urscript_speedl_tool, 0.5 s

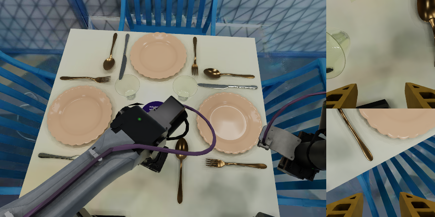R 316 537 91, 6 98 16, 48 -17 86, 34. L -43 569 98, -4 100 2, 90 5 -43, 45. Camera 698, 0 92 38, 100 0 0

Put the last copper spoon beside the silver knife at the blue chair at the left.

speedl(in_tool([0.000, 0.000, 0.000, 0.00, 0.00, 0.00]), a=5) # right
rq_move(163) # right
speedl(in_tool([0.001, 0.131, 0.060, 0.03, 0.09, -0.39]), a=5) # left
rq_move(117) # left
